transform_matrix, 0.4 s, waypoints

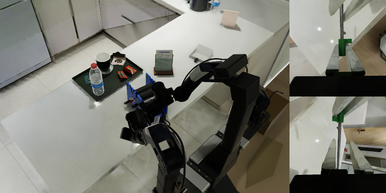R 325 208 158, 26 91 -31, 25 25 94, 29. L 275 260 157, 58 -9 -81, -66 -62 -41, 15. Camera -235 649 1148, 48 -45 -75, -69 -73 0
right matrix: -0.933 0.250 0.261 0.325 0.322 0.249 0.913 0.208 0.163 0.936 -0.313 0.158; gripper: 0.029
left matrix: 0.466 -0.664 0.585 0.275 -0.776 -0.624 -0.090 0.260 0.424 -0.412 -0.806 0.157; gripper: 0.015

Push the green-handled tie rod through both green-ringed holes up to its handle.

right matrix: -0.930 0.254 0.264 0.325 0.327 0.252 0.911 0.207 0.165 0.934 -0.317 0.155; gripper: 0.000
left matrix: 0.464 -0.661 0.590 0.277 -0.772 -0.628 -0.096 0.261 0.434 -0.411 -0.802 0.158; gripper: 0.000
